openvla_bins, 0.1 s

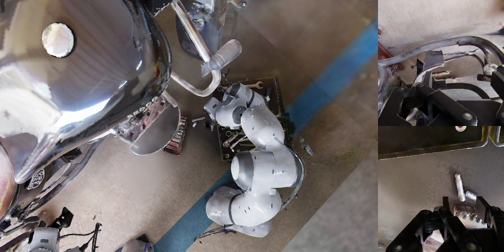R 77 -44 1357, -35 0 94, -2 100 0, 46. L -488 326 998, -25 -32 91, -86 51 -6, 88. Camera 1399, 1 -10 -100

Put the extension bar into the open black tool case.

128 128 128 129 128 127 133 128 128 128 128 128 128 254
